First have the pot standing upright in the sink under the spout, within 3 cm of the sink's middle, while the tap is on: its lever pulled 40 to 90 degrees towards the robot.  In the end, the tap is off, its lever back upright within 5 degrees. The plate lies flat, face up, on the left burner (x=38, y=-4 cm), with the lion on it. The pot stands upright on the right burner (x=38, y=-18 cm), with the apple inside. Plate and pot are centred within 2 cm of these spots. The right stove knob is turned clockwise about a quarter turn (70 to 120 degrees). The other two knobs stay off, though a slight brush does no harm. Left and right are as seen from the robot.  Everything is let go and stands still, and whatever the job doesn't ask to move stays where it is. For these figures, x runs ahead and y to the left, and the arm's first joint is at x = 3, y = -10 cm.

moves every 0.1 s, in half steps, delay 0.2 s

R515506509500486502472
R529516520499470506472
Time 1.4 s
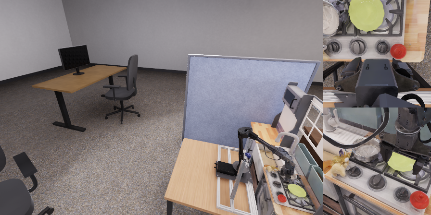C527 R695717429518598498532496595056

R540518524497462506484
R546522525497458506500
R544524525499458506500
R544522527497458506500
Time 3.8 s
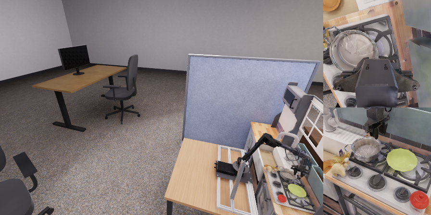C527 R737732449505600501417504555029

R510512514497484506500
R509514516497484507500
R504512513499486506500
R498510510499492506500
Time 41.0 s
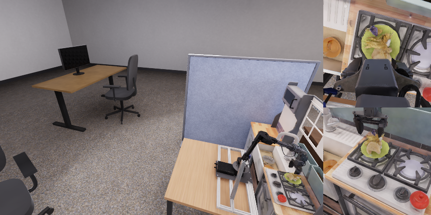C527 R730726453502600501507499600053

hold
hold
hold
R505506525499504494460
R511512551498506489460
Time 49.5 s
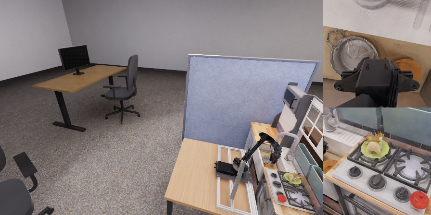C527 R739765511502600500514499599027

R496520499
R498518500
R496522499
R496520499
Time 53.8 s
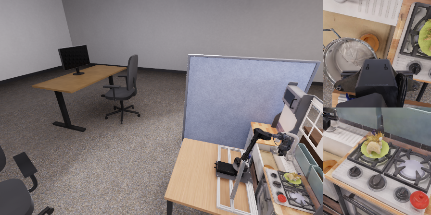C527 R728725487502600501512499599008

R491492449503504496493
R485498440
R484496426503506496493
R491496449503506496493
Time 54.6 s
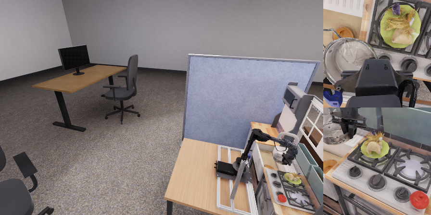C527 R721724464500600502512498599008

R493498450503504496493
R491500439
R490502423503504496493
R494502446503506496493
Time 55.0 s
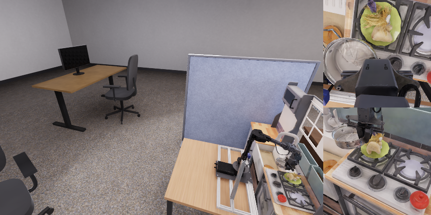C527 R718724452500600503512497599008

R500504447501506496493
R504506438
R505508422502504498493
R507504442
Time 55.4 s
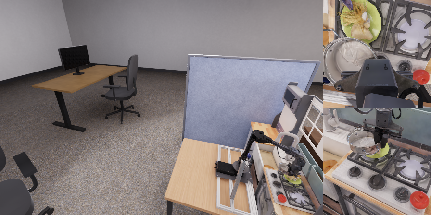C527 R716724441500600504513496599008

R511506445
R514510438
R515512423503504496493
R507510444502506498493
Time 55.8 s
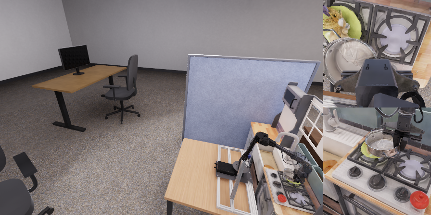C527 R717726429502600504513496599008

R508514449
R511524441502500498493
R513526431502502498493
R505520452
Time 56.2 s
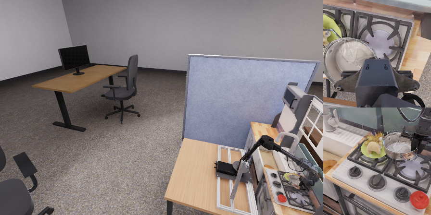C527 R719728418502600504514496599008

R505524474
R504534489
R506532489
R504532491
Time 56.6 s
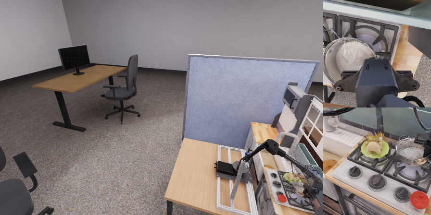C527 R720733410501600506515494599008

R504524491
R504520491
R502518492
R502516492
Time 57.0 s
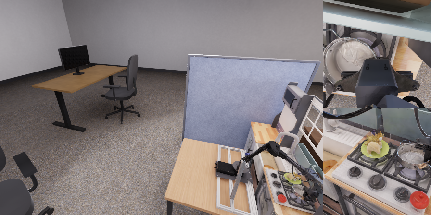C527 R721738409501600505515494599008

R502518492
R503520493
R503514496
R501506496
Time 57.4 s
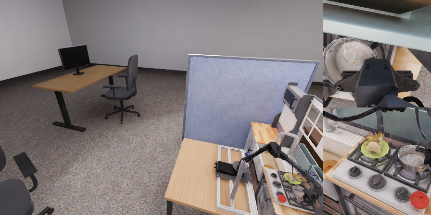C527 R721741408501600505515495599008

R501504496
R501506496
R501504496
R503504496
R500504498
hold
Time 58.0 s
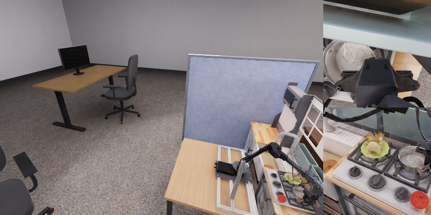C527 R721741408502600505515494599008

hold
hold
R498502498500502500540
R498502498500502500540
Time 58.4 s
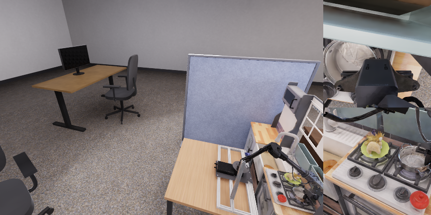C527 R721741408503600505515494599008

R500500500502500500540
R502498502500500500520
R502498502500500500506
hold
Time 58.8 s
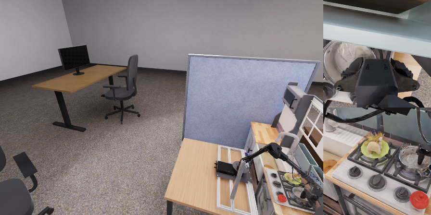C527 R721742407503600505516494599052

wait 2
R502476500
R502456500
R489448504500494500500
R481440503496492497500
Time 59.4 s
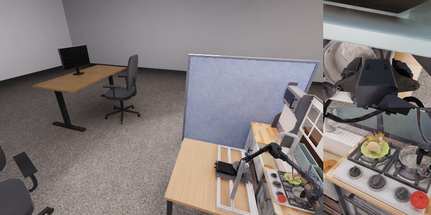C527 R720741408502600506516493599055

R458460508496480499500
R437482508496470501500
R425498510496470501500
R427498506494468499500
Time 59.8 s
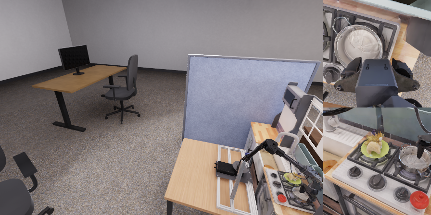C527 R716732410503600506505494600055

R453496503496482499500
R459498502494486501500
R456502504494478501500
R455502504496480501500
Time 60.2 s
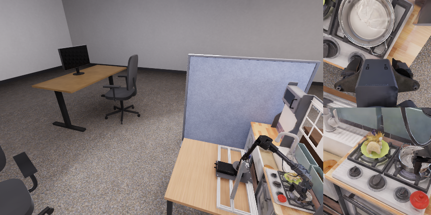C527 R704732412502600504487496599055

R471500501496490499500
R478502500496490499500
R478506500496488499500
R477508502496490501500
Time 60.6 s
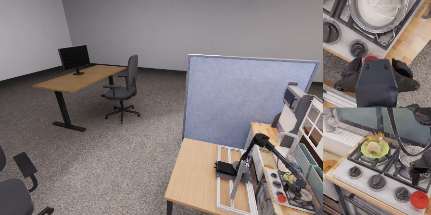C527 R698733413502600503476498597055

R480506500496492501500
R482504501496492499500
R484506501496492499500
R484504499498492502500
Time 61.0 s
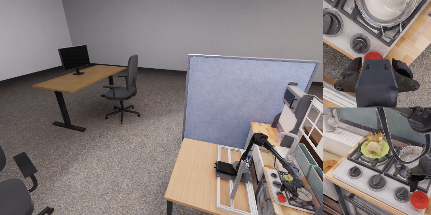C527 R694735414502600501470499595055

R484504499498492502500
R488502498
R493500497
R497498495
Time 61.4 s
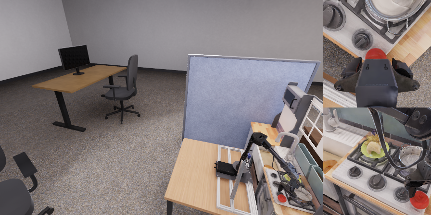C527 R692736415502600501466500594055

R497500495
R497500495
R497498495
hold
hold
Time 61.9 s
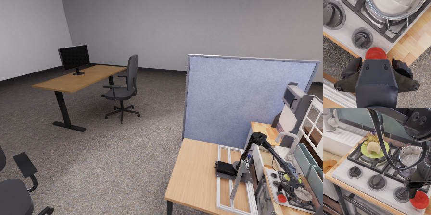C527 R692736414501600500465500594055

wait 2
R498514502
R500528502
R497522504
R497522504
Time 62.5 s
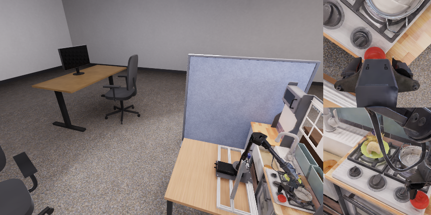C527 R692737414502600499465502594055

R500524502
R498526502
R497522504
R498518502
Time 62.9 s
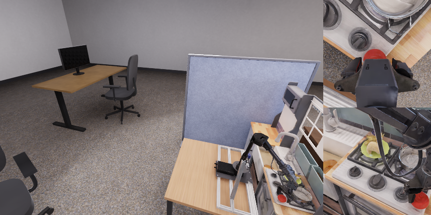C527 R691741414502600498465502594055

R500518502
R500518502
R497518504
R499512504
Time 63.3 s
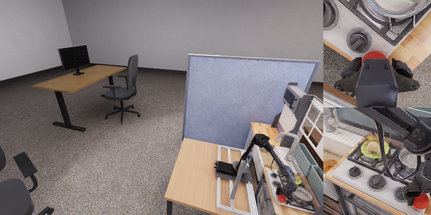C527 R691744414502600498465502594055

R500506502
hold
hold
hold
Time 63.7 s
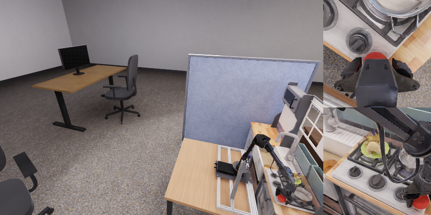C527 R691745414502600499465502594055

hold
hold
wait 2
R500500500500500500460
R500500498500500500460
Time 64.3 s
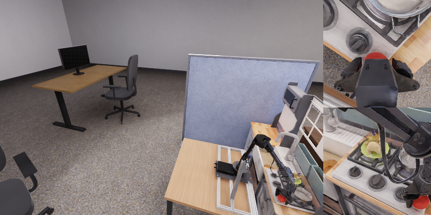C527 R691746414502600499465502594055

R500500500500500500460
R500500500500500500460
R500500500500500500460
R500500500500500500460
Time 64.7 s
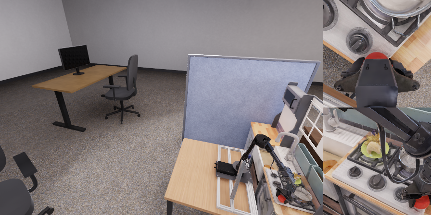C527 R691746414502600499465502594044

R500478500
R502454500
R510422502
R520398500
R516430499
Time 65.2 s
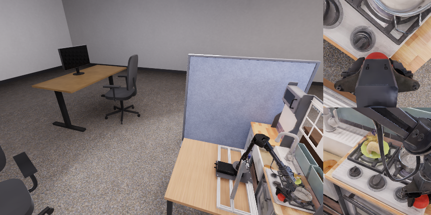C527 R690742415500600501465499594044

R510472500
R503494505
R503496505
R503496505
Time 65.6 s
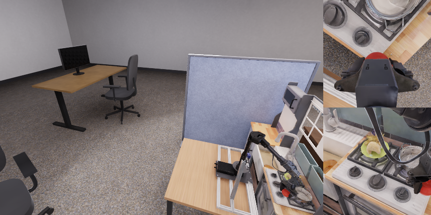C527 R692731414502600499465502594044

R503496505
R502498502
hold
hold
R524498505500504500490
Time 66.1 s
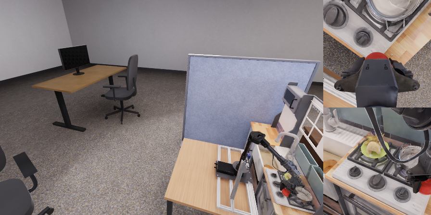C527 R692731414502600500464501593044

R548498507500508500490
R568498509500506500490
R571500512500508500490
R569498511500508500490
R567500511502508500490
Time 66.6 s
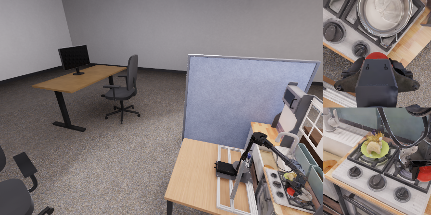C527 R702729415502600499471502596044

R571500510500508500490
R559502509500506500490
R549516507502504500490
R542526506502506500490
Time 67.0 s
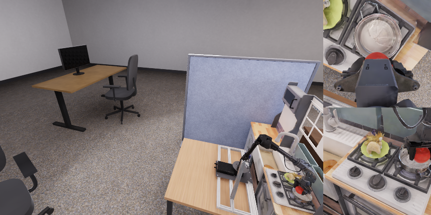C527 R716728417503600499478502597044

R531526506
R516528503
R506530499
R502530498
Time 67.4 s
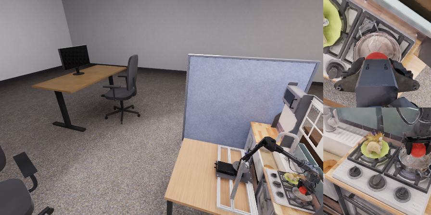C527 R722732418501600500480500598044

R502526500
R500522500
R500522500
R500522500
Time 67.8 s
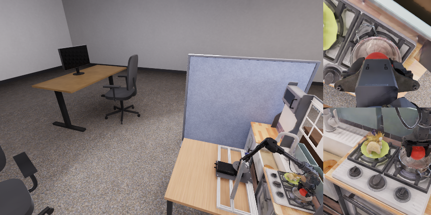C527 R724736418502600500480501598044

R500522502
R500520500
R500514500
R500510500
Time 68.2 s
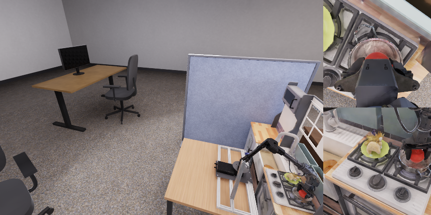C527 R724739418502600500480501598044

R498506502
R500504502
R500504500
hold
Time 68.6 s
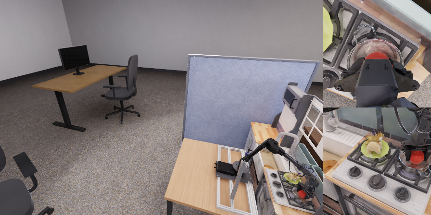C527 R724740418502600500480501598044

hold
hold
hold
hold
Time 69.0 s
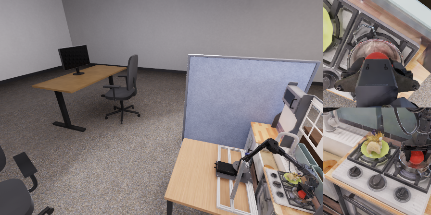C527 R724740418502600500480501598044

R500500500500502500514
R500500500500502500509
R500500500500500500508
hold
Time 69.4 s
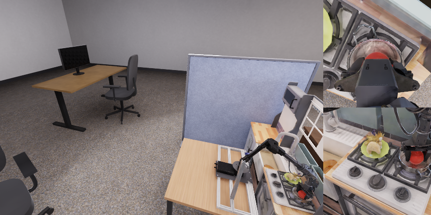C527 R724740418502600500481501598048

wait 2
R500478498
R500456500
R489446502
R479438502
R456460508498496500500
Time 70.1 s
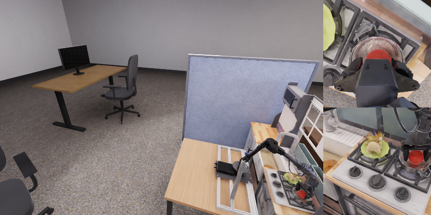C527 R723737419501600500481500598052

R435486510500494500500
R424504514500492502500
R424508506500496500500
R432506505500496500500
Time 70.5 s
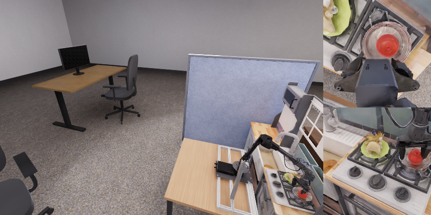C527 R715732422501600500477500597052

R440524505
R448536506498498498500
R454538505
R473534501
